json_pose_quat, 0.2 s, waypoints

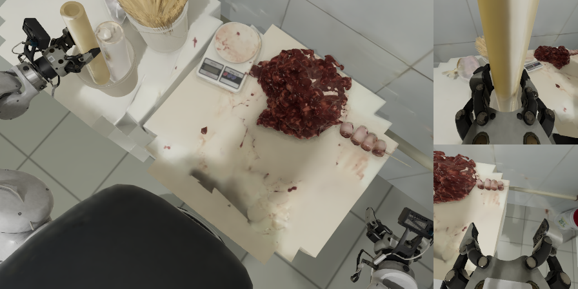R 459 -368 203, 80 10 -59, 16 -99 4, 121. L 352 517 246, 97 -21 -9, -21 -98 1, 57. Camera 208 -15 996, 17 13 -98, 61 -79 0
{"right": {"position": [0.459, -0.368, 0.203], "rotation": [0.018, -0.888, -0.079, -0.453], "gripper": 0.121}, "left": {"position": [0.352, 0.517, 0.246], "rotation": [0.073, 0.734, -0.074, 0.671], "gripper": 0.057}}

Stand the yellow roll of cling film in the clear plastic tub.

{"left": {"position": [0.351, 0.518, 0.244], "rotation": [0.073, 0.736, -0.073, 0.669], "gripper": 0.017}}
